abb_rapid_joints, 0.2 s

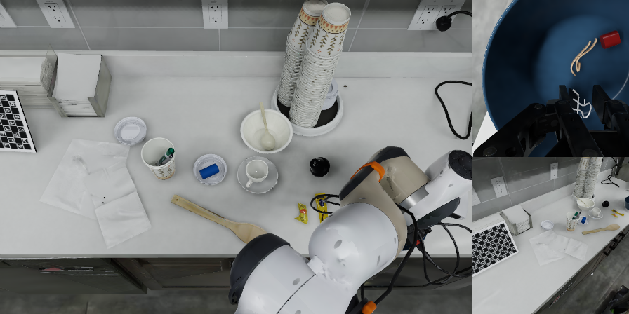R joints -35 37 -17 -89 13 126 9, 463 -521 36, -1 1 -100, 90 44 -1, 29. Camera 122 -73 1075, 46 -1 -89, 0 -100 1
MoveAbsJ [-34.6,37.4,-16.9,-89.3,13.5,125.6,8.6], vmax, fine, tool0;
g_MoveTo 29.4;

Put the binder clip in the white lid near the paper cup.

MoveAbsJ [-35.5,39.5,-16.2,-88.2,14.3,127.8,7.0], vmax, fine, tool0;
g_MoveTo 30.1;
